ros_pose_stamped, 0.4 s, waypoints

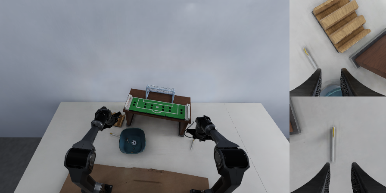R 328 -301 121, 9 -13 -99, -33 -94 9, 25. L 385 277 150, 32 1 -95, 70 -68 23, 25. Camera -93 33 987, 66 4 -75, 7 -100 1
right_pose: {position: {x: 0.3284, y: -0.3011, z: 0.1213}, orientation: {x: 0.983, y: -0.166, z: 0.053, w: 0.055}}
right_gripper: {position: 0.0247}
left_pose: {position: {x: 0.3845, y: 0.2767, z: 0.1500}, orientation: {x: 0.904, y: 0.395, z: 0.153, w: 0.061}}
left_gripper: {position: 0.0248}

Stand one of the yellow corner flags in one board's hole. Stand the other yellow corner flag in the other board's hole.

right_pose: {position: {x: 0.3419, y: -0.3003, z: 0.0433}, orientation: {x: 0.981, y: -0.183, z: -0.054, w: -0.009}}
right_gripper: {position: 0.0235}
left_pose: {position: {x: 0.3679, y: 0.2927, z: 0.0485}, orientation: {x: 0.787, y: 0.615, z: -0.038, w: 0.032}}
left_gripper: {position: 0.0237}
